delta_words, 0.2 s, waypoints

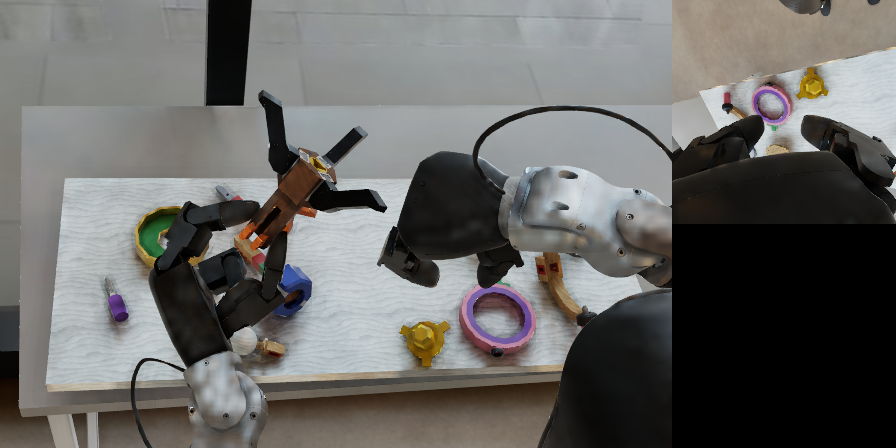R 188 599 432, 36 93 1, -92 35 16, 32, tips -21 78 124, -19 118 116, -53 60 56. L 20 563 440, 65 -41 64, -76 -26 60, 23, tips 2 67 127, 1 97 130, 42 40 58. Camera 780, 11 78 62, 99 -14 0

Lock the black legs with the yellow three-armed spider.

R left 21 down 58 near 2 tipnear 5 ccw 5 tipright 3 open 7t500500500i500500500 L right 1 up 11 near 5 tipnear 2 cw 5 tipright 3 close 23t500500500i500501500
